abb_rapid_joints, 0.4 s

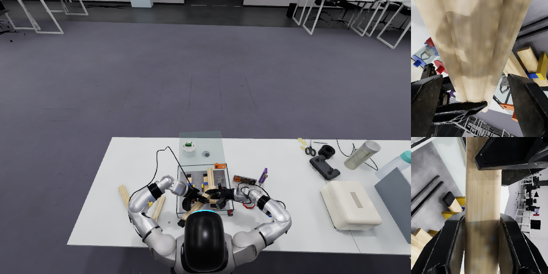R joints -58 -75 72 -10 -1 -37 9, 258 -26 160, 18 90 -40, 33 33 89, 22. L joints -82 56 -63 -6 26 -63 -36, 232 2 168, 3 -59 -81, 58 67 -47, 56. Camera -108 13 1027, 65 -3 -76, -3 -100 2
T_ROB_R: MoveAbsJ [-58.2,-75.3,72.4,-10.1,-1.2,-36.9,8.6], vmax, fine, tool0;
T_ROB_R: g_MoveTo 21.5;
T_ROB_L: MoveAbsJ [-81.7,56.1,-63.3,-5.6,25.5,-63.4,-35.8], vmax, fine, tool0;
T_ROB_L: g_MoveTo 56.1;

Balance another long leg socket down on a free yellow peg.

T_ROB_R: g_MoveTo 0.0;
T_ROB_L: MoveAbsJ [-81.3,56.2,-63.3,-5.9,26.1,-63.5,-35.7], vmax, fine, tool0;
T_ROB_L: g_MoveTo 55.5;
